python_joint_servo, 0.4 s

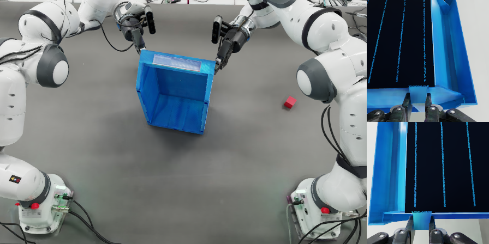R joints 28 41 -12 -86 69 56 -45, 387 -114 316, -86 52 -2, 2 0 -100, 18. L joints -17 53 -1 -65 -62 52 40, 428 131 316, -90 -44 -2, -3 1 100, 18. Camera -188 -18 1174, 40 1 -92, 2 -100 0
right.servo_j([0.494, 0.721, -0.215, -1.493, 1.203, 0.982, -0.784])
right.gripper.move(0.018)
left.servo_j([-0.300, 0.924, -0.015, -1.142, -1.084, 0.901, 0.702])
left.gripper.move(0.018)

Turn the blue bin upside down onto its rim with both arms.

right.servo_j([0.640, 0.342, -0.252, -1.806, 1.066, 1.226, -0.838])
right.gripper.move(0.000)
left.servo_j([-0.375, 0.524, 0.025, -1.539, -0.948, 1.066, 0.931])
left.gripper.move(0.000)
